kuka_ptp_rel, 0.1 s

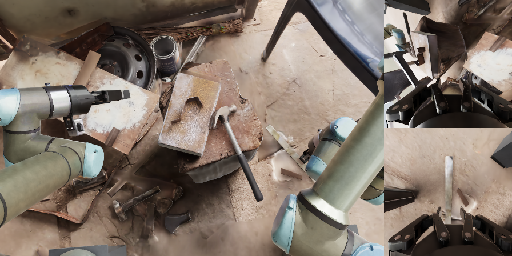R joints 52 -24 138 -199 -90 -72, 322 -421 -280, -7 6 -100, -57 82 9, 56. L joints 74 -71 137 -189 -122 -20, 482 196 87, 30 -63 -72, 19 78 -60, 56. Camera 150 -12 911, 26 1 -97, -8 -100 -3

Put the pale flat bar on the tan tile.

R: PTP_REL {A1 0.04, A2 2.17, A3 -1.26, A4 -1.05, A5 -0.09, A6 -0.04}
R: GRIP(55.9)
L: GRIP(55.8)
